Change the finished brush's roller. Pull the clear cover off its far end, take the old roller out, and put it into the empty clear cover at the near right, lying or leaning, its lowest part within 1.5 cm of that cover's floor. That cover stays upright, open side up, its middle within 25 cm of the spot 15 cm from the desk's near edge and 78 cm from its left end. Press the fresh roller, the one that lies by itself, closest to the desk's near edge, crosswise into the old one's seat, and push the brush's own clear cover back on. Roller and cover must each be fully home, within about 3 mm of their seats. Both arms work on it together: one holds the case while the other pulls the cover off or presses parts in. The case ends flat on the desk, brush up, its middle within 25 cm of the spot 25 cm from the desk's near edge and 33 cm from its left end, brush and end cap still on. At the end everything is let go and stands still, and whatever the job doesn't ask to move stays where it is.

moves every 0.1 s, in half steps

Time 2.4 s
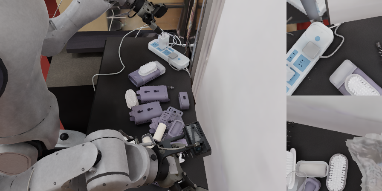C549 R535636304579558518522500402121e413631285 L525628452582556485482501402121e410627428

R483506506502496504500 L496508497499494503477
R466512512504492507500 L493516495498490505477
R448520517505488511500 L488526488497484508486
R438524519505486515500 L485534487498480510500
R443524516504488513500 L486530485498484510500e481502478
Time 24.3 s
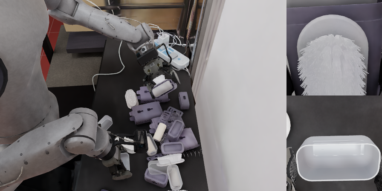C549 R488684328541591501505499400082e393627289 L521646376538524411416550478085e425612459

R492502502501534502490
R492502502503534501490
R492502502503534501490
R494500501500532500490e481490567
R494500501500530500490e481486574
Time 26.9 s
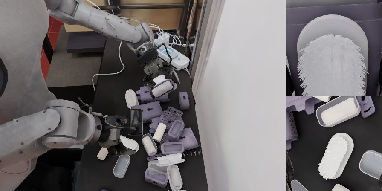C549 R494657341564571529506533406091e381622293 L521646376538524411416550478085e425612459

R526446530516474479500
R531438536517474480500
R535432539518472482500
R539426543518472482500
R543426543516472483500
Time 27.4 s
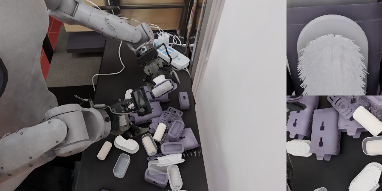C549 R501641352563553557536545418091e390626289 L521646376538524411416550478085e425612459

R557430552517474485460
R570434557516476483460
R557454543512486488471
R538476524504494494490
R522486518504496498500
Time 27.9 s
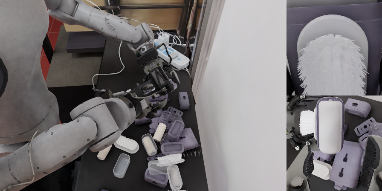C549 R513629362558540570552548429050e407631292 L521646376538524411416550478085e425612459

R517488516
R512492512502498499500
R510492511501496497500
R508494512
R510494511502498499500
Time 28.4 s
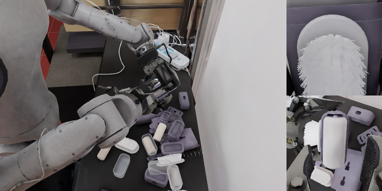C549 R517628365558539572554548431050e411632294 L521646376538524411416550478085e425612459

R508494512
R504496509
R501496506
hold
hold
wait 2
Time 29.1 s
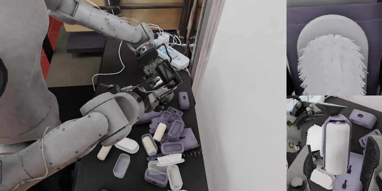C549 R518627366557538573555548432050e413632295 L521646376538524411416550478085e425612459

hold
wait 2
R504510509
R510520520
R509522522
R507518519
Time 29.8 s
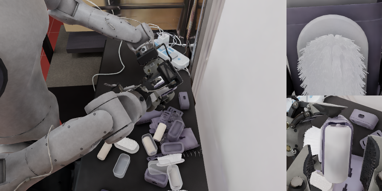C549 R519630369557538573554549432050e414632296 L521646376538524411416550478085e425612459

R505514515
R505514515
R503508510
R502504504
R502500499502498499460
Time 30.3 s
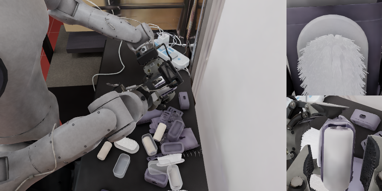C549 R520633372557538573555549432043e414632297 L521646376538524411416550478085e425612459

R500500500502498499460
R503500496500500500463
R501500497500500500472
R502500499500500500473
R502500499500500500473
R499494494
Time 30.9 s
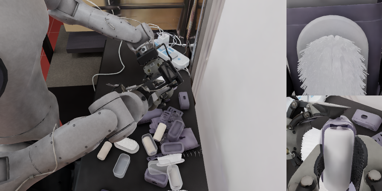C549 R520632372556538574555549433028e415632297 L521646376538524411416550478085e425612459

R498488487
R497484484
R496484482
R491478478
R488472470
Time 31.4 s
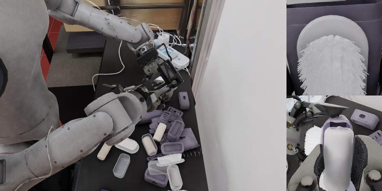C549 R518628367556538574555549433028e413632294 L521646376538524411416550478085e425612459

R471492463495498498490
R451518459490494498490
R459524471491494500490
R464528471490494498490
R455536466487492495490
